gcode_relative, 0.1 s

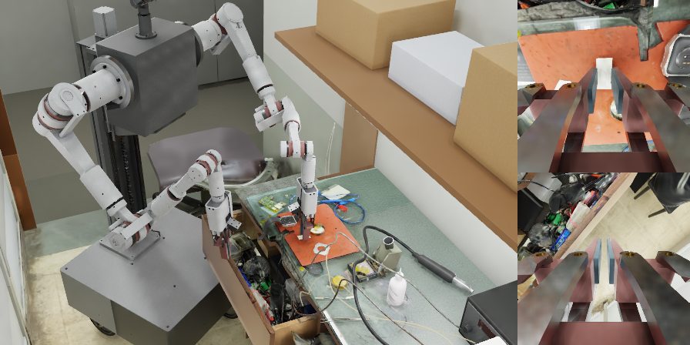R 478 -256 108, 8 2 -100, 20 -98 0, 7. L 581 19 37, 0 0 -100, -77 64 0, 16. Camera 1298 -1298 1292, -46 68 -56, 83 56 0

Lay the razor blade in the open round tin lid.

T1 G91 G1 X0.0 Y0.0 Z0.0 A0.0 B0.0 C0.0 S7.4
T2 G91 G1 X1.1 Y9.6 Z5.5 A0.0 B0.0 C0.0 S7.3
